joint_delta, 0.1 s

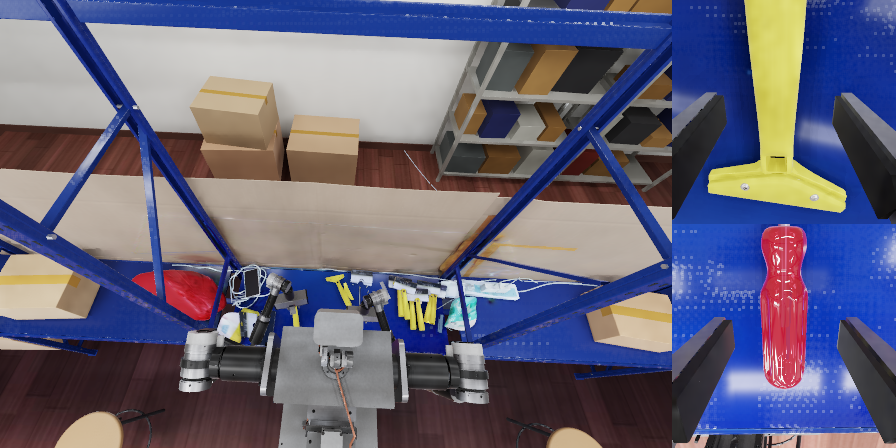R joints 102 -99 -115 -108 -4 123 25, 249 -126 63, -2 -1 -100, -1 -100 1, 42. L joints 72 88 110 107 -10 -123 -37, 302 203 57, 0 1 -100, -23 97 1, 43. Camera -87 15 1464, 53 0 -85, 4 -100 2

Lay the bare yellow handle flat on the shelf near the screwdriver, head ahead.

R509509492497516504512501 L500500500500500500500499
